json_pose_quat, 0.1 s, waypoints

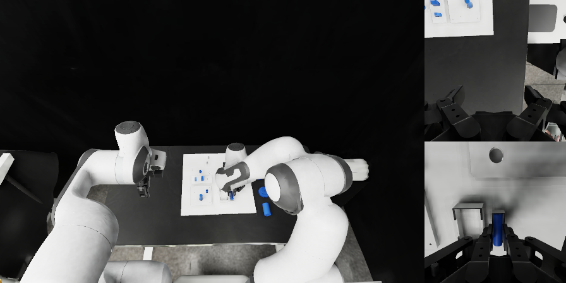R 432 -114 41, -16 -2 -99, 2 -100 1, 13. L 331 247 307, -2 1 -100, -100 1 2, 85. Camera -111 21 1093, 65 -3 -76, -2 -100 2
{"right": {"position": [0.432, -0.114, 0.041], "rotation": [0.008, 0.997, 0.011, -0.079], "gripper": 0.013}, "left": {"position": [0.331, 0.247, 0.307], "rotation": [0.002, 0.703, -0.711, -0.009], "gripper": 0.085}}

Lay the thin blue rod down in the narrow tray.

{"right": {"position": [0.432, -0.115, 0.041], "rotation": [0.003, 0.999, 0.011, -0.031], "gripper": 0.000}}
